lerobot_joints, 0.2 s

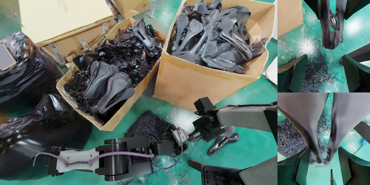R joints 21 111 35 -22 15 79, 180 -274 349, -4 -30 -95, -84 -51 19, 54. L joints -78 152 62 70 -13 -19, 141 -180 336, 42 -84 -33, -83 -50 22, 70. Camera 96 10 1063, 37 9 -93, 10 -99 -5
{"right_j1.pos": 20.8, "right_j2.pos": 111.0, "right_j3.pos": 34.7, "right_j4.pos": -22.1, "right_j5.pos": 15.5, "right_j6.pos": 79.3, "right_grip.pos": 62, "left_j1.pos": -77.6, "left_j2.pos": 151.9, "left_j3.pos": 61.5, "left_j4.pos": 70.2, "left_j5.pos": -13.2, "left_j6.pos": -18.5, "left_grip.pos": 80}

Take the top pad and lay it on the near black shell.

{"right_j1.pos": 14.8, "right_j2.pos": 117.0, "right_j3.pos": 33.4, "right_j4.pos": -14.3, "right_j5.pos": 16.1, "right_j6.pos": 72.0, "right_grip.pos": 15, "left_j1.pos": -77.3, "left_j2.pos": 145.7, "left_j3.pos": 51.1, "left_j4.pos": 76.6, "left_j5.pos": -13.0, "left_j6.pos": -18.1, "left_grip.pos": 80}
